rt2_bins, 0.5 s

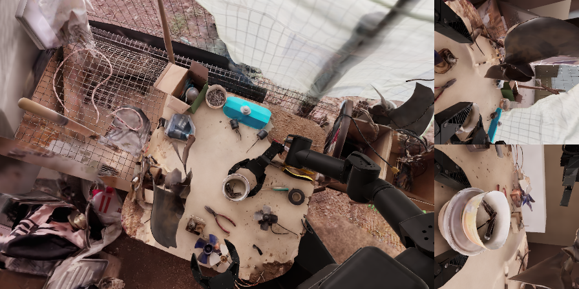R 372 49 8, -26 91 -34, 96 27 0, 100. L 264 232 191, 96 -12 -26, -12 -99 0, 108. Camera 344 137 1088, 21 -11 -97, -50 -86 -1

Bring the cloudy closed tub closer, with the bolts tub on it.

0 128 128 127 129 127 128 0 128 128 128 128 128 128 0
